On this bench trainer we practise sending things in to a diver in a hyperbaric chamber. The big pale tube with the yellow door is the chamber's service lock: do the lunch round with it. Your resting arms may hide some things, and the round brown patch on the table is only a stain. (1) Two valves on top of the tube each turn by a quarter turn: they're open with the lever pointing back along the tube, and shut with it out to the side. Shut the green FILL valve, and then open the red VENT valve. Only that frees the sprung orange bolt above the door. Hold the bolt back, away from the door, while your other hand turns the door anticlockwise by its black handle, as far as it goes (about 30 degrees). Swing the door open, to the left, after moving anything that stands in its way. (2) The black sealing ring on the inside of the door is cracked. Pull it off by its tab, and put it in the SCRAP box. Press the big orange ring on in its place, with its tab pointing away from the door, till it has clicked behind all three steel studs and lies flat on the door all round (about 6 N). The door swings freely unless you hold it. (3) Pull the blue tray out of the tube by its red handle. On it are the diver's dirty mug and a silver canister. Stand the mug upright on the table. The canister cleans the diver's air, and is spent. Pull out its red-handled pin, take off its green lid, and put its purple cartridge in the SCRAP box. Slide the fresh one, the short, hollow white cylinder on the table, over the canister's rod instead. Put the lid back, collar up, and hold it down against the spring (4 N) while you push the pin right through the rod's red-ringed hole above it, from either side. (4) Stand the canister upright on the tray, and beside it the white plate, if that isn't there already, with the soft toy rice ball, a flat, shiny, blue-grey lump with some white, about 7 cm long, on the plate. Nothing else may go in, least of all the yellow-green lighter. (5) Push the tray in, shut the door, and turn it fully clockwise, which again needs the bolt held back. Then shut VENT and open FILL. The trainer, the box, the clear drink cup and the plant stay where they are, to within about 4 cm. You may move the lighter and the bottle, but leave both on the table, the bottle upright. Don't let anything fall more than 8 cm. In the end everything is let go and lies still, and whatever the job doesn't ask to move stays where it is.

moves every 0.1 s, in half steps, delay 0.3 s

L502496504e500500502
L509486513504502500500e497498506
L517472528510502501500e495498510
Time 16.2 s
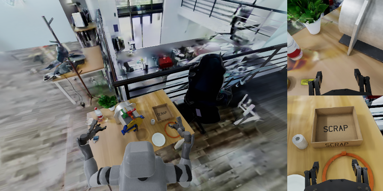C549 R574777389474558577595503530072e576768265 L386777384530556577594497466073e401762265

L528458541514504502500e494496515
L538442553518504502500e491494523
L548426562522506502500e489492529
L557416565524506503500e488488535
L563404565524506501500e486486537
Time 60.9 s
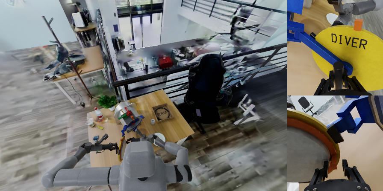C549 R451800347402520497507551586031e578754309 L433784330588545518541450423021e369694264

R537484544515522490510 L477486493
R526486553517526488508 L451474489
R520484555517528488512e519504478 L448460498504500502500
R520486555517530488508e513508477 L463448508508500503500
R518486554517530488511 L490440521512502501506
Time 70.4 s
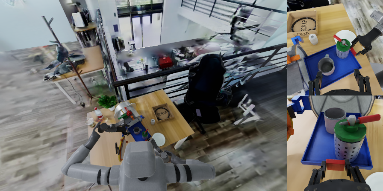C549 R500795347437541566572500569041e613740276 L466753359578559521526499404069e373722279

R500500500500500500513 L533554508492494517487
L529560513494500519500
R509476493 L520572518494500521500e526516555
R515452488 L520574520496500522500e524508553
R521448494502492502500 L512576519498502522500
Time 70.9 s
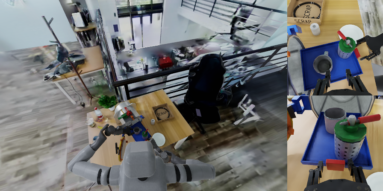C549 R500795347437541566572500569054e614739276 L474764359566570526541495409035e377729285

R522456502502482504500 L514572518498502520500
R520476520504474504508 L509544509497500512500
R515492532508468505508 L508514503
R518504540508466505511 Le493482505
R519506542506466505507 Le491478505
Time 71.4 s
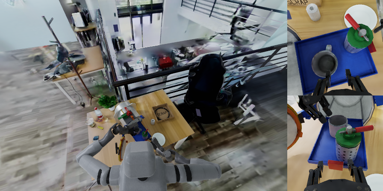C549 R503786344429539559565503576056e619730276 L477781364553582524541500409034e383733296

R519504544505466507508 L494500503
R515502544505466507505
R515502546507466507500
R513500546507466507500
R512502542505470507500
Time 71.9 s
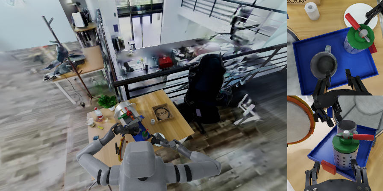C549 R505786350412533535538503592069e619728281 L478782364552582523541500409034e383731298

R512500540505472507500e459540544 Le494482503
R507498529504486504500e473526523 Le494482503
R504496521 L496502502
R501496506 L500502502
R502498504
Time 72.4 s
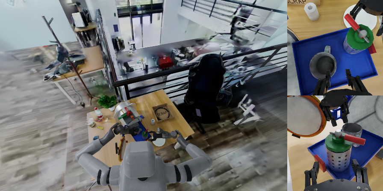C549 R508788357404526506506501600071e611737292 L478782364552582523541499409034e383730298

R502498504
R502498504
R500496504
R500496504
R500498502
R502498502
R502498502
R500498502
hold
R479502504 L511516505
R457508505 L523532511
R445510504 L529542509
R447510504500502498500 L527544509
R470504503500502498460 L516528504498500498466e509502511
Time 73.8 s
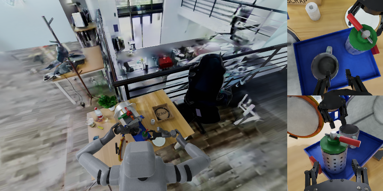C549 R506788359404526506507500600071e609739293 L479784366552582524541500409034e384730300

R490498499500500500460 L506510501498500498466e499492506
R500500502500500500460 L496500504502500500479
R500500502500500500460 L498500502500500500494
R500500500500500500460 L498500500500498500494
L498500500500498500494
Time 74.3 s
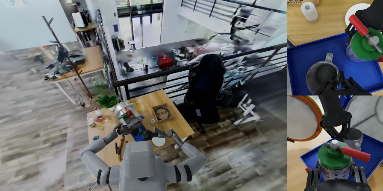C549 R498790360404526507507500600060e605742296 L484791367553582523541499409007e387732303

hold
hold
R500490500 L500482498
R500480500 L500466498
R500480502 L500454502
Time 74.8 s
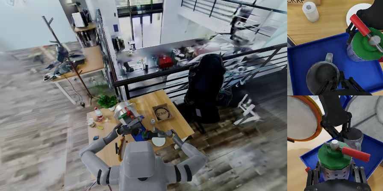C549 R497790360404526507507500600060e605742296 L483791367553582524542500409007e387732303

R500486504 L500454502e493470511
R502492504 L500470502e495474510
R500494504 L497488506
R500494504
R500494504
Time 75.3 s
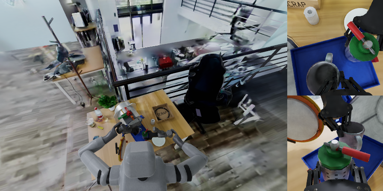C549 R498788359404527507507501600060e606741295 L483783367553582523542499409007e386729304

R500494504
R500494504
R500494504
R500496502
hold
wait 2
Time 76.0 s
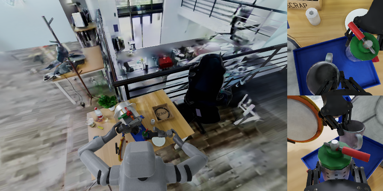C549 R498787360404527507507501600060e606741295 L483782367553582524542500409007e385727304

L487478487500502500494
L477456473
L458424461502504500494
L447404448502506500494e449424450
R492500495500520500490 L431398450502506502494e447412434
R485500488500542500490 L421400453504506502494
R477506467498558500490 L419418465
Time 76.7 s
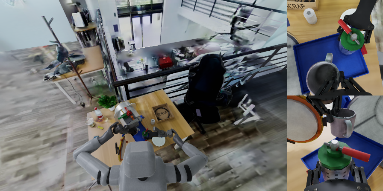C549 R498787360404527507507500600060e607741294 L477772360554582521539498408007e380721298

R472506461498570502490 L424434478504502500494
R471502453498570502490 L427454484
R469504452496568504490 L429464490
R472512461495542506490e454560439 L428480498
R479522472496518504490e464540458 L425488502
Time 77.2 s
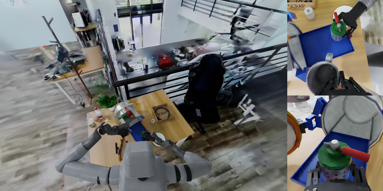C549 R494787359420526553555498584060e610743282 L459751349554582519535499406007e370706279

R499520494498508500514 L425504506
R498508496498502500513 L426516510500494500494
R500502498500500500511 L432530511498492500494
R500506496 L436540511498492500494
R517500478 L442550514496492500494
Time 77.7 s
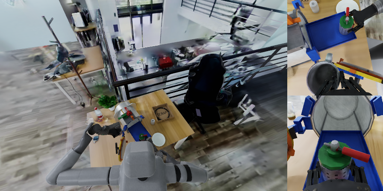C549 R490789354437526573576500566065e603752271 L441748348554582521535501406007e369701265

R533494457 L444556516498492502494
R544490450498490496500 L452564517498492502494
R546490451498482496500 L456570515498490500494
R542488468499472494487 L462580516498488500494
R534490482497464492487 L466588514496488500494
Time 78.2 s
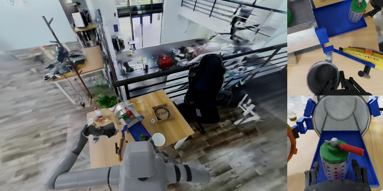C549 R494787349435525572575501566071e607747270 L426759352552582524540501409007e369700261

R534482502501462490482 L474610513496486500494
R531480509503464490489 L476630515498482500494
R530480519503466490484 L487638507496482500494
R529482525501464492489 L496638502496482500494
R527482533501464492486 L502610496496488500494
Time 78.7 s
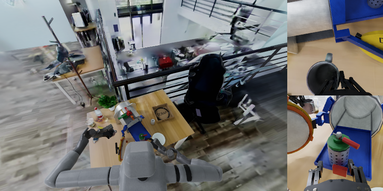C549 R502782343418529550552500585053e619730273 L418781358549582531551501414007e369702264

R524482539501466490491 L501584492496494500494
R516480540501466492495 L500558498
R514480540501466494500e475540544 L500546496
R510482539498466496500e466546553 L498524498498500500522
R508482539498464496500 L498510498498500500522
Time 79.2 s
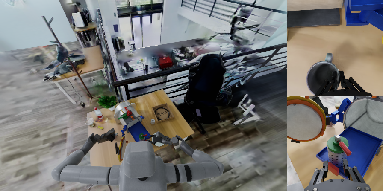C549 R507777347408534519519499598033e620726281 L417808360546582535560500420007e369708272

R506486537500466496500 L500504498500500500517
R502488532500468498500
R500496520498482500500
R499502512
R502508500
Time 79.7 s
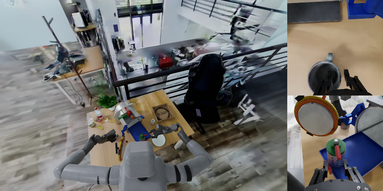C549 R509772354408537487485500599032e612734294 L417812360546582535561500420027e370710274

R502506498
R502506498
R502506498
R502506498
R502506498
R502506498
R502504500
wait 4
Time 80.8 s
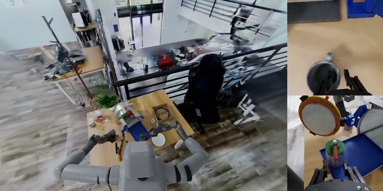C549 R509771356409537482481500598032e608736299 L417812359546582535561500420028e370709273

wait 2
L496470498
L493440493
L502418498498502496500
L516414498497506492500
L530416501495506489500
L536420502495506487500
L542422505495508487506
L538426504495508487506
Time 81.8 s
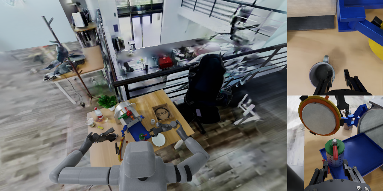C549 R509771356409537482481500598032e608736299 L419797357550581530558494419028e369705269

L539428508498508486506
L541430509497506488500
L541434511497506490500
L545434511499506488500
L547438511501506488505
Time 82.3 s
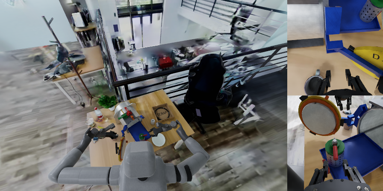C549 R509771356409537482481500598032e608736299 L429780357561576522551483416034e369704269

L549442511501508490505
L555450512501508494507
L557458512502506496500
L566468507506508499505
L568478503508510501500
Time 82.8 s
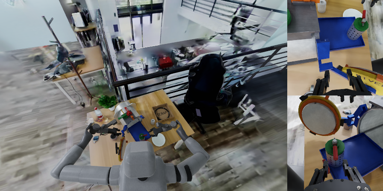C549 R509771356409537482481500598032e608736299 L441765359569570517545477414040e369705273

L573488498508512503500
L573496494507510507500
L574504490507512509500
L574508486509514509500
L574514484509514511500
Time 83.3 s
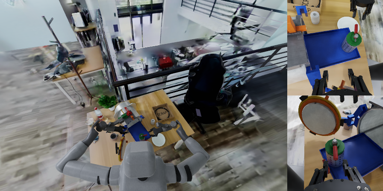C549 R509771356409537482481500598032e608736299 L457761360569571516539482410046e371708282

L577520478507514513500
L579524475506514515500
L582528471508516515500
L578526470507516513500
L570526471505514513500
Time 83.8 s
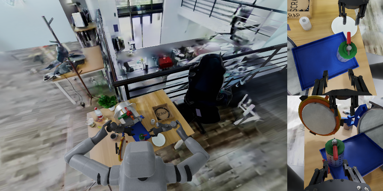C549 R509771356409537482481500598032e608736299 L474764357564576514531491405046e375712293

L538514484503508508500e522494537
L513504491e505486513
L498498504
hold
hold
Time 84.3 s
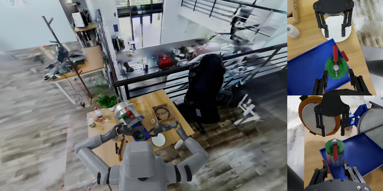C549 R509771356409537482481500598032e608736299 L491771351556582511521499402046e384716308

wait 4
R488506497516500502500 L508514503
R476512495534500506500 L519530506
R471516489533500508500 L528538503
R469516489529500507500 L528538503498502498500
R469514491518498504500 L518524502e511494513
R469512491 L504510498e503484508
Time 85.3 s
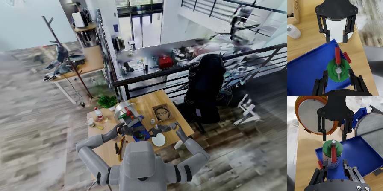C549 R506773356408538488481485597032e609737298 L493774353555582512521500402046e385716309

R480506496500500500467 L498502500500502502460
R494502497498500500467 L498502500500500502460
R498500498500500500481 L500504498500500500467
R498498500500500500488 L500502498500500500473
R498498500500500500488 L500502498500500500473
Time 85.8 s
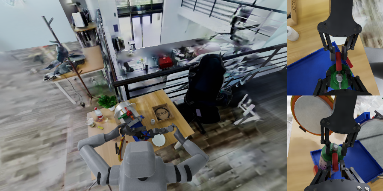C549 R500776354407537491481474595016e607739297 L496777353556582511520500402030e387716312

R500498500500500502488 L500502498500500500473
L500506498
L500510500
R512498501 L500510498
R526498503 L498508498
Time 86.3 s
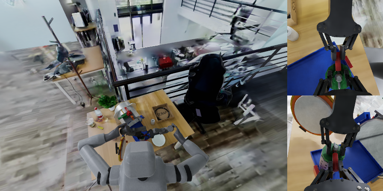C549 R500776355407537491481474595012e608739297 L496777353556582512520500402028e387716312

R535498508 L498506500
R537500508 L498506500e500486504
R537500508 L498506500e500484504
R537500508 L496504500
R521500506 L496504500
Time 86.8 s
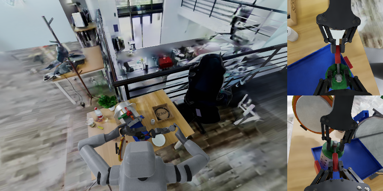C549 R505776355407536491481474595012e609738296 L496778353557581512520500402028e387716312

R508502503 L496506500
L496506500
L498504500
L498504500
L496504500
